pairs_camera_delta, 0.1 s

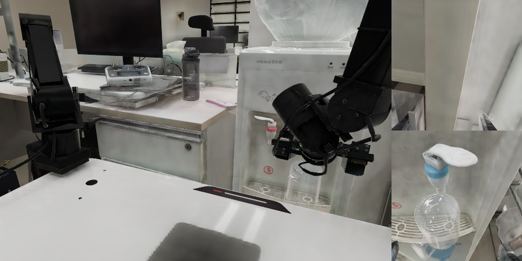R 257 54 552, 41 23 88, 88 16 -45, 87. L -345 -73 934, 59 -19 78, -5 -98 -20, 53. Camera 230, 0 -94 -33

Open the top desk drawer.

R: position x=+13 y=-30 z=-21 rotation rx=+0.5 ry=-3.8 rz=-2.7 grip=+1 | L: position x=-3 y=-11 z=-17 rotation rx=+4.3 ry=+1.7 rz=+3.0 grip=-3
